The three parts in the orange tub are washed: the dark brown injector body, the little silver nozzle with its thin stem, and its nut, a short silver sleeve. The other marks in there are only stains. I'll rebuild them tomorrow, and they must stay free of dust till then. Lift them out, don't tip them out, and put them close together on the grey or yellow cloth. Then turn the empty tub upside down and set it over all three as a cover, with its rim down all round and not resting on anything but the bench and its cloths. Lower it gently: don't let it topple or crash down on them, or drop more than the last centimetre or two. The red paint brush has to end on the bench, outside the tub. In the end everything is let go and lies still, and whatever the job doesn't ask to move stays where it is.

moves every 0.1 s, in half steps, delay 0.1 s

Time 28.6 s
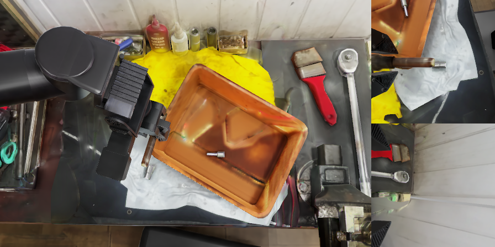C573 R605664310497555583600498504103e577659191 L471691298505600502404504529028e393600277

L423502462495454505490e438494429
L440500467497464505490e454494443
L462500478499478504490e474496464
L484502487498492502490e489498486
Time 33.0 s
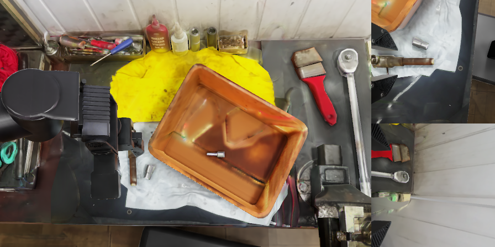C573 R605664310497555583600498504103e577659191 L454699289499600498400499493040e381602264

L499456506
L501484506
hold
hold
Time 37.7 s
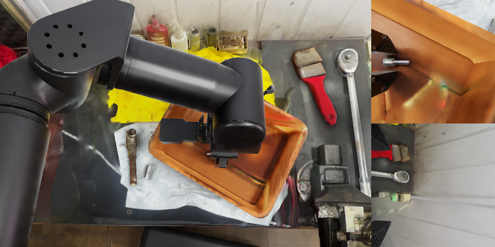C573 R605664310497555583600498504103e577659191 L509713290500600500506500600020e454601294

L502502500500500500487
L502500500500500500487
L500500500500500500487
L500476500
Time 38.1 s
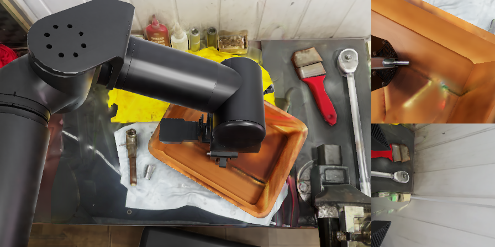C573 R605664310497555583600498504103e577659191 L509713290499600500506500600013e454601294

L502452500
L492422499
L479406495
L460406492
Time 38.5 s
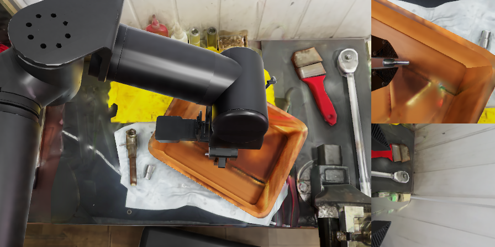C573 R605664310497555583600498504103e577659191 L507703288499600498506502600013e450595295

L451412488
L453428487
L462442492e457438497
L480468499e477456496
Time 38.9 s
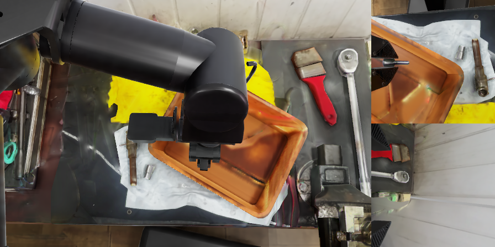C573 R605664310497555583600498504103e577659191 L498688284499600498506502600013e441585296

L491486508
L498496502
hold
hold
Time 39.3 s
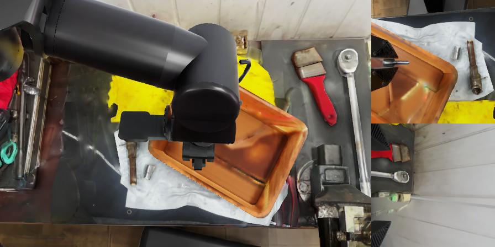C573 R605664310497555583600498504103e577659191 L496685284499600499506501600014e438581296

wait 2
L502502498499496496490e492502499
L504510489499488492490e478508500
L503516481498474486490e459516499
L500522476495460485490e440522496
L488524478494448487490e427528490
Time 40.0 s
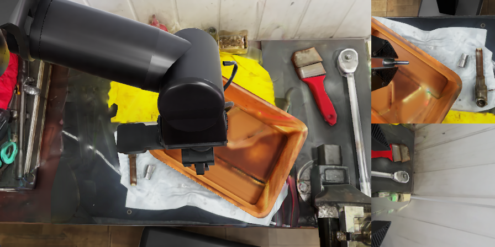C573 R605664310497555583600498504103e577659191 L498686282508600499492501600014e432582295

L473526482494438491490e418530483
L453526486493430497490e413530478
L435524485493428505490e416528471
L422522485494432513490e424526470
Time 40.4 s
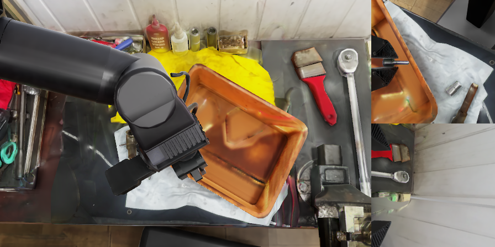C573 R605664310497555583600498504103e577659191 L493691279513599502448505585014e417588292

L419520479493442517490e436524470
L429516477493454517490e451518476
L455512483494472511490e471512485
L482506491497490505490e489506494
